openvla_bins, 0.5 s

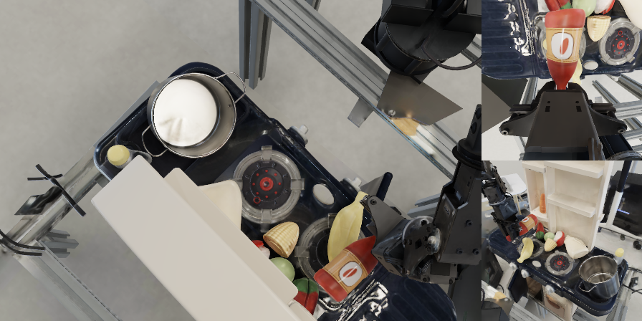R 151 74 655, -11 6 99, -68 -73 -3, 15. Camera 751, 0 -14 -99

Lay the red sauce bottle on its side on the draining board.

162 176 154 109 146 120 0
